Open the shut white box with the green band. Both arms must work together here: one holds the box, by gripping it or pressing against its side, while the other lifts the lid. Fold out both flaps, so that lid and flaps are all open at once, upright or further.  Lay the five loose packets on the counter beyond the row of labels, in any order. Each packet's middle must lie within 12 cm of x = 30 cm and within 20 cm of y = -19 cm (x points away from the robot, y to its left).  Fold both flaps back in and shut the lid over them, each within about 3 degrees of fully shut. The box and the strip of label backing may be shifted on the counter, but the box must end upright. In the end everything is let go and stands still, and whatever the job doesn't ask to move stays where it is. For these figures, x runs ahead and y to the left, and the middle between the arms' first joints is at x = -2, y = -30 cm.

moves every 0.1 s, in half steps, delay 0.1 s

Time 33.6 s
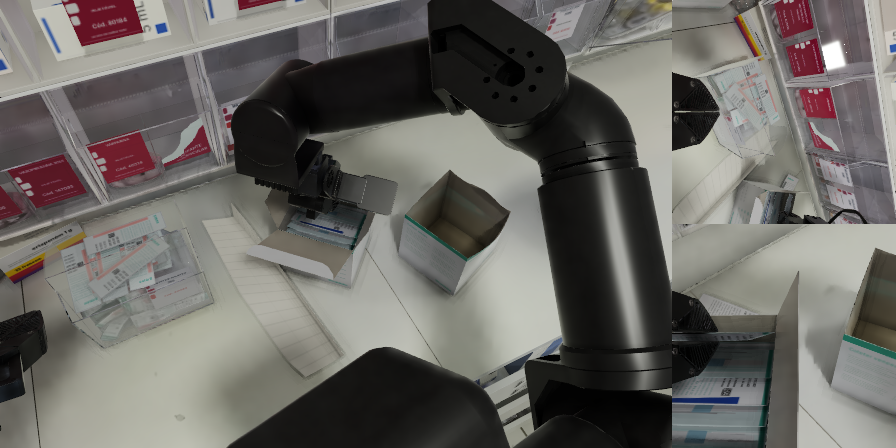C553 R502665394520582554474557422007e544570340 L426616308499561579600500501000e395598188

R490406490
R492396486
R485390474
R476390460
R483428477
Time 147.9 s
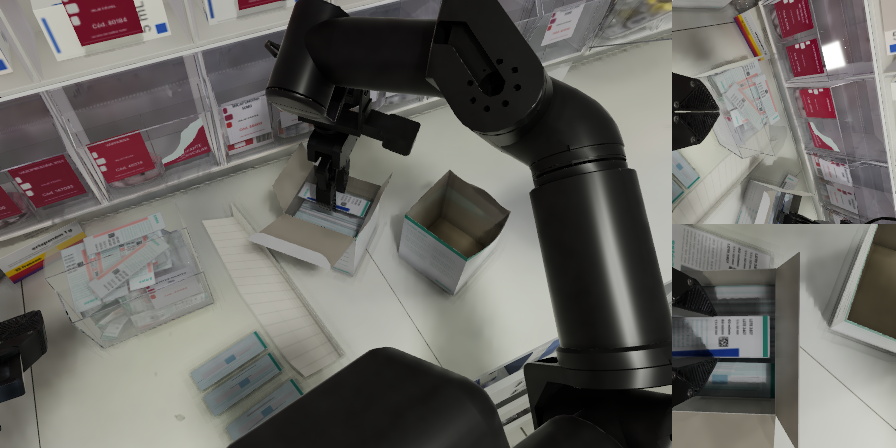C553 R502670394500600500462500408036e543575343 L426616308499561579600500501000e395598188

R502494501
R502494501
R502494501
R503496499
R502496501
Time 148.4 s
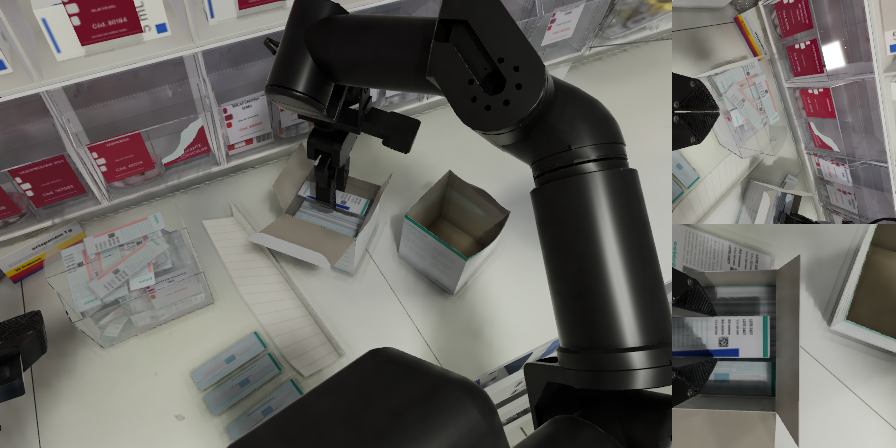C553 R502669394500600500462500408036e543575343 L426616308499561579600500501000e395598188

R502496501
R502494501
R502494501
R502494501
R502494501
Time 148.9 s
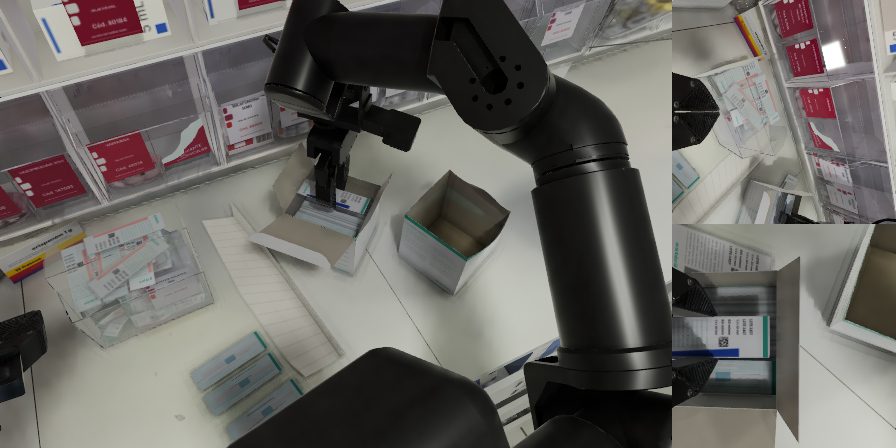C553 R502668394500600500462500408036e543574342 L426616308499561579600500501000e395598188

R502494501
R502494501
R502494501
R502496501
R502496501
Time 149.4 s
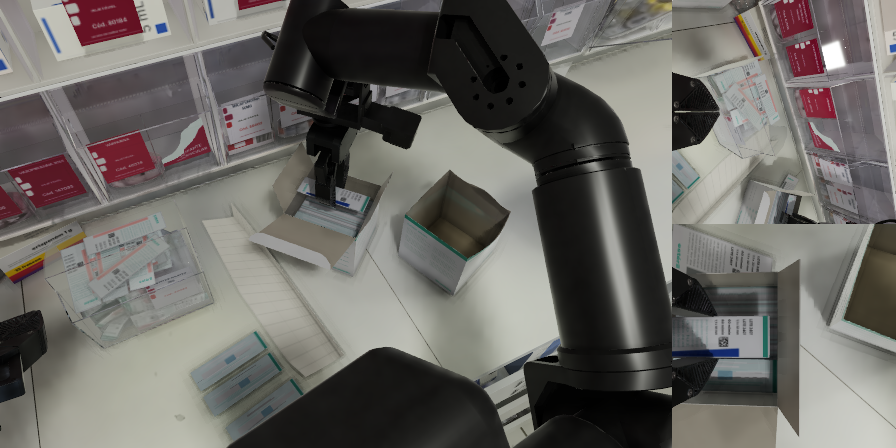C553 R501666394500600500462500408036e543573342 L426616308499561579600500501000e395598188

R502496501
R502498501
hold
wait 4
R501474498
R499450497
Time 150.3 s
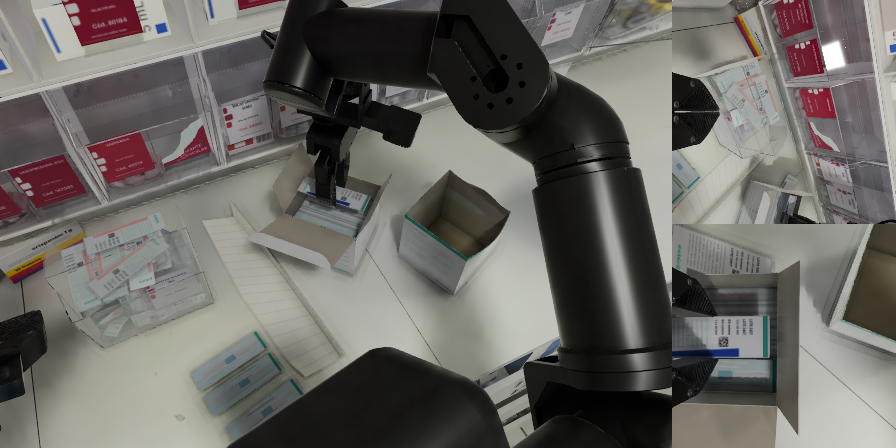C553 R502665393501600500461500408036e543571341 L426616308499561579600500501000e395598188

R493428492
R491418484
R483414468
R479414455
R481448469
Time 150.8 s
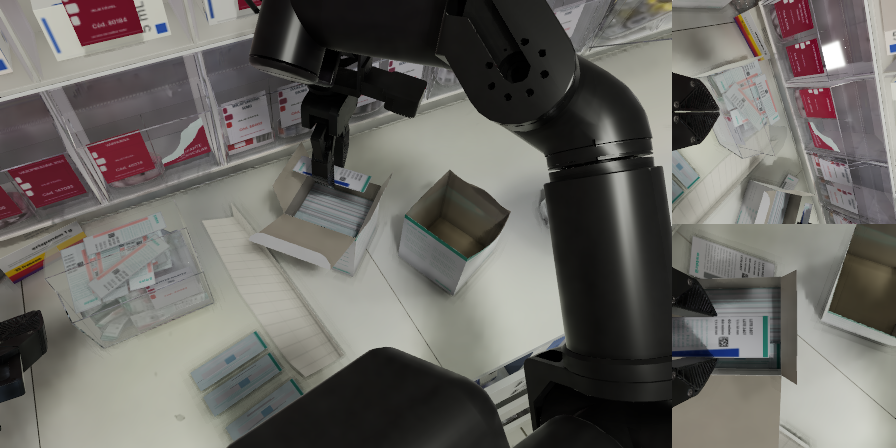C553 R500645387501600500461500408036e542564336 L426616308499561579600500501000e395598188

R490480490e496482486
Re497492494
hold
hold
hold
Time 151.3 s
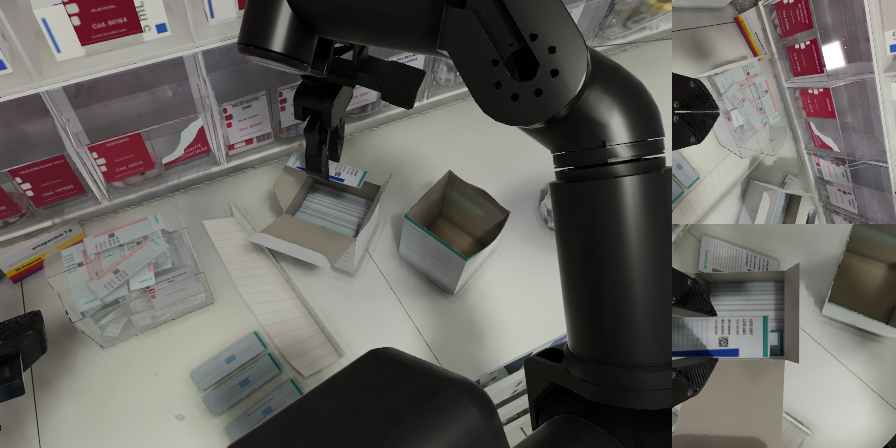C553 R499643386501600500461501408036e541560333 L426616308499561579600500501000e395598188

hold
R493502492499496502490e504498500
R481504467496488503490e509490496
R469502435495478502490e515482490
R461498404495468502490e520474484
R459494379496458503490e528468481
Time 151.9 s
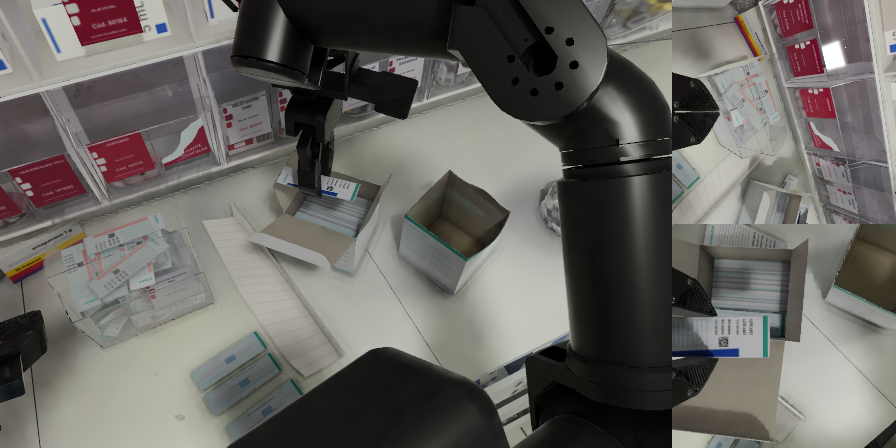C553 R493644373500600497475497403036e544557331 L426616308499561579600500501000e395598188

R465490367498454504490e533464477
R475488361498452504490e534464475
R490486367504452502490e534468475
R503488378506454501490e531470476
R510490398506460501490e528476479
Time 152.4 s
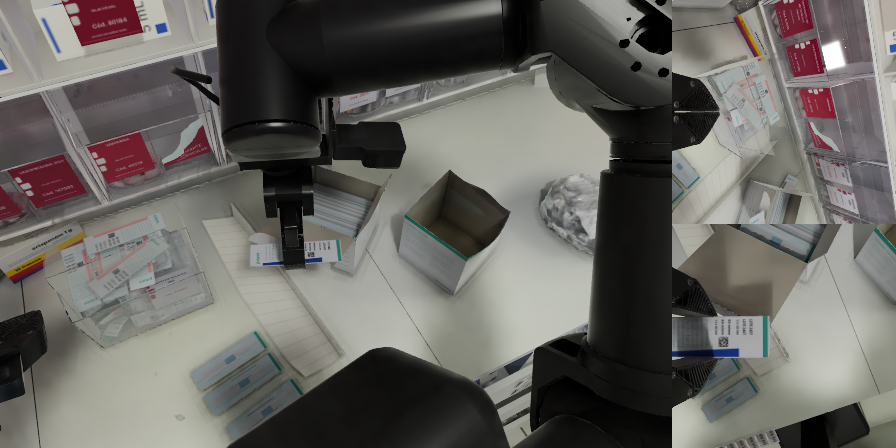C553 R489642340500600497516497401036e551550327 L426616308499561579600500501000e395598188

R514494428506470501490e521482482
R510496457504482500490e513488489
R504496484503494499490e505496496
hold
hold
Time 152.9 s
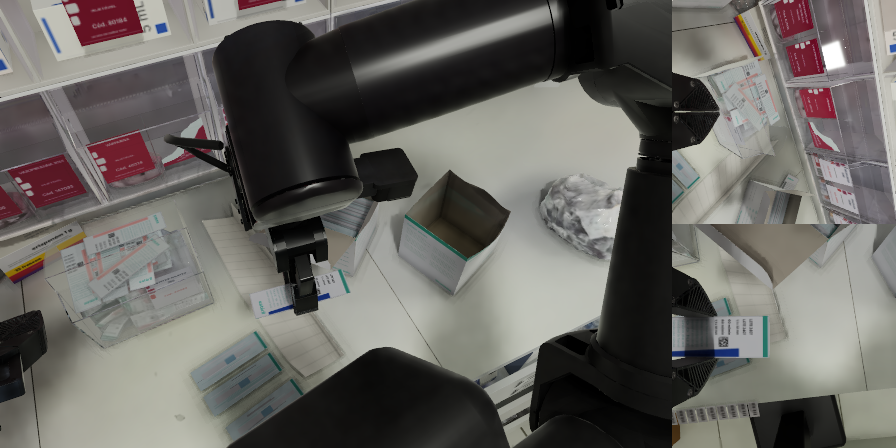C553 R491641330500600500530500405036e554547324 L426616308499561579600500501000e395598188

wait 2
R500510500e498504504
R498538499501494498490e488514514
R498576492502488496490e475526525
R501608482503486495490e462542536
R505630466501484494490e454554543
